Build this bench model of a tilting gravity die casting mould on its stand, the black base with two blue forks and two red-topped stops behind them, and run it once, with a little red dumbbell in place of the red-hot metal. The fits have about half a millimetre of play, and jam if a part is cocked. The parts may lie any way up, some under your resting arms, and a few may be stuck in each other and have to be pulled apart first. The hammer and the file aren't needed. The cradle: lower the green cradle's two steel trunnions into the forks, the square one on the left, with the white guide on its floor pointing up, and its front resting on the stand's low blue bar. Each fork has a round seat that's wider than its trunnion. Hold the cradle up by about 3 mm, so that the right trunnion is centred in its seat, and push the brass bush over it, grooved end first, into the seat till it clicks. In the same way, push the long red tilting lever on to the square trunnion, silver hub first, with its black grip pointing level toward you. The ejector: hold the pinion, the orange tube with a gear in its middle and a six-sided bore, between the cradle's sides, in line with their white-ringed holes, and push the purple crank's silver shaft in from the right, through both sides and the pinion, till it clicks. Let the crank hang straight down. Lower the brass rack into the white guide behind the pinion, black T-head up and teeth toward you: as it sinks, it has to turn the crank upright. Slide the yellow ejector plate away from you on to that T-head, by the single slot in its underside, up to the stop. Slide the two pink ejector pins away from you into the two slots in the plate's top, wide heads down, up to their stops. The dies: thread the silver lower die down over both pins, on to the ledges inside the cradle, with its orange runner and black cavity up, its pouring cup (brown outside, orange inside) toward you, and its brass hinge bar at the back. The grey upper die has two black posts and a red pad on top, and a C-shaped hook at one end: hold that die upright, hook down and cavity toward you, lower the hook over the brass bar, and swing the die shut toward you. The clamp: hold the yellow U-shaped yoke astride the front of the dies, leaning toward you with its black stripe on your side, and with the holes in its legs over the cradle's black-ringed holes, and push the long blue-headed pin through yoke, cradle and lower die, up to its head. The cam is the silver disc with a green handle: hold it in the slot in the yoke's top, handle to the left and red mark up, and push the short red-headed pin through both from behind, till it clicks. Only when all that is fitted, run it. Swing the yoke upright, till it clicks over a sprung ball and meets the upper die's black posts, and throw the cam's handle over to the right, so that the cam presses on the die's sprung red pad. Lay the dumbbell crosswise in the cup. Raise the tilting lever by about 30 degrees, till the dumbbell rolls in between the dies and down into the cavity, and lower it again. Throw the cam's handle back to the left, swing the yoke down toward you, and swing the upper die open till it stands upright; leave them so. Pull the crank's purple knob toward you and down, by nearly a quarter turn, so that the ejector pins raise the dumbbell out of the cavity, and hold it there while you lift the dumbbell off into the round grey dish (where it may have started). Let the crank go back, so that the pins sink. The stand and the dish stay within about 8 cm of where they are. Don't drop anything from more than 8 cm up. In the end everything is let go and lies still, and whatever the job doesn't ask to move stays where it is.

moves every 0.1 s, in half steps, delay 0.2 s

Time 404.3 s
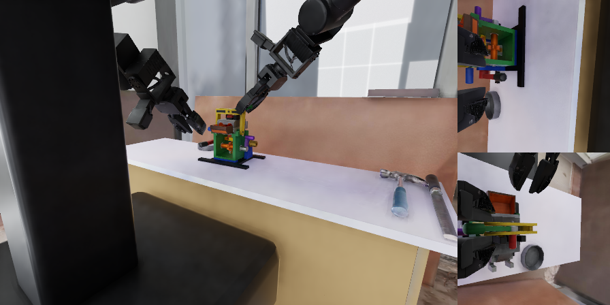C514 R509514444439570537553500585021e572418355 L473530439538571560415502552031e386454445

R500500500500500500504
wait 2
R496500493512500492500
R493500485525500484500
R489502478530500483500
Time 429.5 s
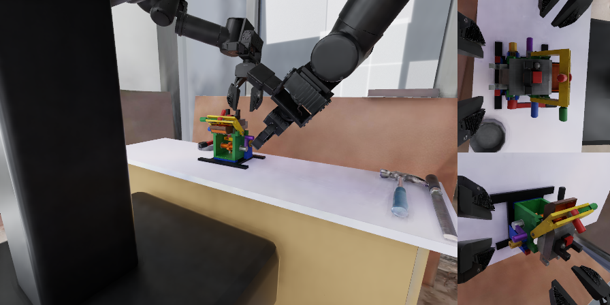C514 R523535426474557578568453557029e561427331 L512516469487597479415500552057e445428476

hold
hold
L499502498500500500507
hold
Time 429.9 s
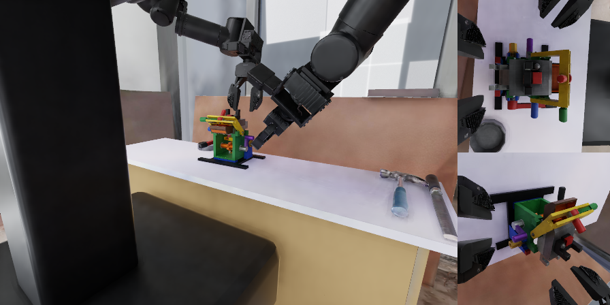C514 R523535426474557578568453557029e561427331 L512516468488597479415500552055e445428476

hold
L498500501500500500507
hold
hold
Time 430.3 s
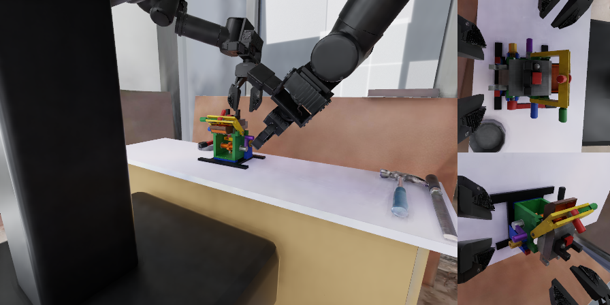C514 R523535426474557578568453557029e561427331 L512516468488597479415500552052e445428476

L500500500500502500507
hold
hold
L502500499500500500507
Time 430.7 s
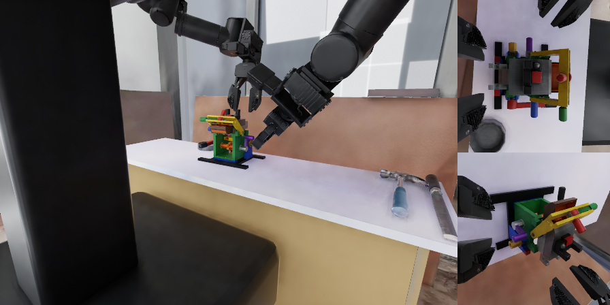C514 R523535426474557578568453557029e561427331 L512516468488597479415500552049e445428476

hold
hold
L502500499500500500507
hold
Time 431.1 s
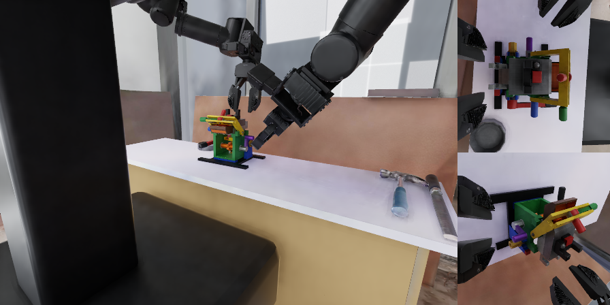C514 R523535426474557578568453557029e561427331 L512516468487597479415500552046e445428476

hold
L500500500500500500507
hold
hold
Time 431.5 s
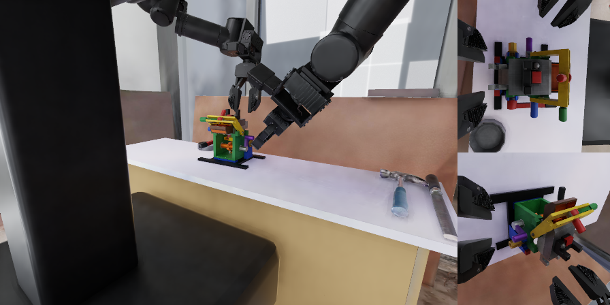C514 R523535426474557578568453557029e561427331 L512516468487597479415500552044e445428476

L500500500500500500507
hold
L491502487512500492540
L482504473524500485540
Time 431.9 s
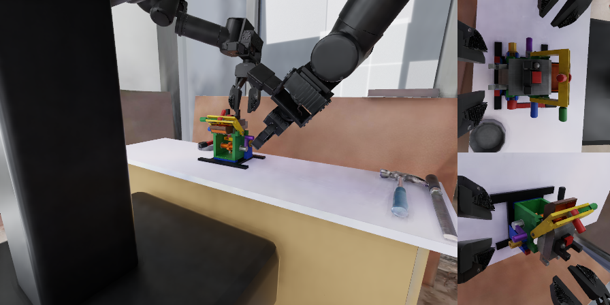C514 R523535426474557578568453557029e561427331 L512516468487597479415500552041e444429476

L472506461527502482532
L473506460527502482515
L472508458527502482500
L471508457527502482500
